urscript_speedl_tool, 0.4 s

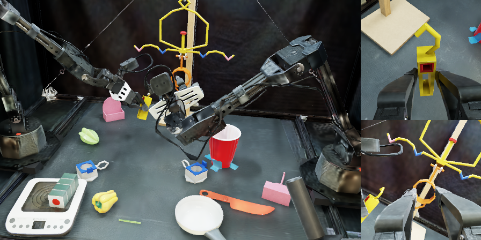R -9 367 916, -15 -26 95, 87 -49 0, 25. L -102 502 1012, 76 59 26, 45 -20 -87, 19. Camera 618, 2 47 88, 100 -4 0

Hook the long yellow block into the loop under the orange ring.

speedl(in_tool([0.000, 0.000, 0.000, 0.00, 0.00, 0.00]), a=5) # right
rq_move(152) # right
speedl(in_tool([0.032, 0.054, 0.080, -0.41, 0.23, 0.55]), a=5) # left
rq_move(254) # left
